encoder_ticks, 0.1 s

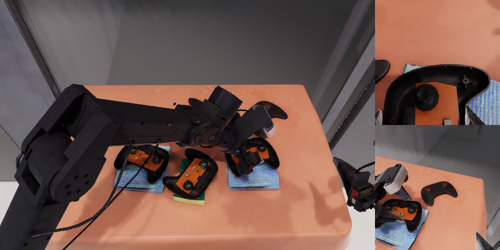R joints -35 29 22 -23 -53 -25, 235 -300 211, 87 34 -35, 36 -93 0, 81. L joints -46 134 93 -5 19 22, 365 -160 40, 19 -69 -70, -97 -25 -1, 69. Camera -38 -1 649, 62 0 -79, 0 -100 0
1653,2379,2297,1790,1443,1760,81,1526,3573,3110,1992,2260,2296,69

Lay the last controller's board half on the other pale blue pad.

1653,2379,2298,1790,1443,1760,82,1527,3576,3106,1990,2262,2296,28
